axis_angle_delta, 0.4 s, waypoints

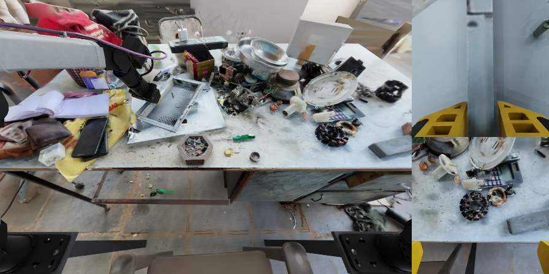R 280 -478 312, 51 0 -86, 1 -100 0, 93. L 500 214 35, 37 -15 -92, -36 -93 0, 20. Camera 23 -3 440, 58 0 -82, 0 -100 0

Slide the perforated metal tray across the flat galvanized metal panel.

right position: 0.0 0.0 0.0
left position: -1.8 1.2 0.6; rotation: 0.04 0.02 1.00 14.7; gripper: 0.0
